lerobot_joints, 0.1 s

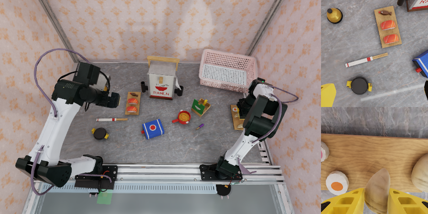R joints -26 108 76 -59 0 64, 304 -454 56, -2 1 -100, -100 0 2, 23. L joints -12 70 86 -77 -2 -3, 259 237 286, 47 -10 -88, -21 -98 0, 93. Camera -165 -1 939, 50 -1 -86, 0 -100 1
{"right_j1.pos": -26.4, "right_j2.pos": 108.1, "right_j3.pos": 76.5, "right_j4.pos": -59.2, "right_j5.pos": -0.2, "right_j6.pos": 63.9, "right_grip.pos": 25, "left_j1.pos": -11.9, "left_j2.pos": 70.0, "left_j3.pos": 86.1, "left_j4.pos": -76.9, "left_j5.pos": -1.8, "left_j6.pos": -3.4, "left_grip.pos": 100}

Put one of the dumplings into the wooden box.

{"right_j1.pos": -20.2, "right_j2.pos": 105.4, "right_j3.pos": 77.8, "right_j4.pos": -62.3, "right_j5.pos": 0.0, "right_j6.pos": 60.9, "right_grip.pos": 19, "left_j1.pos": -11.9, "left_j2.pos": 70.0, "left_j3.pos": 86.1, "left_j4.pos": -76.9, "left_j5.pos": -1.8, "left_j6.pos": -3.4, "left_grip.pos": 100}
